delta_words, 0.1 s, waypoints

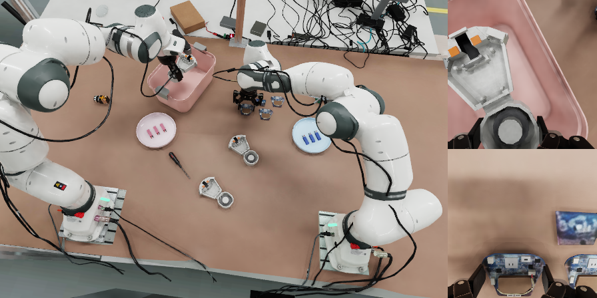R 128 1109 715, -3 97 -24, 99 0 -13, 71. L -200 944 788, 13 99 10, 55 1 -84, 66. Camera 1122, 1 91 41, 100 -2 0

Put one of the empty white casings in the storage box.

R right 0 tipaway 0 close 40 L left 2 down 63 away 24 cw 2 tipright 1 close 40
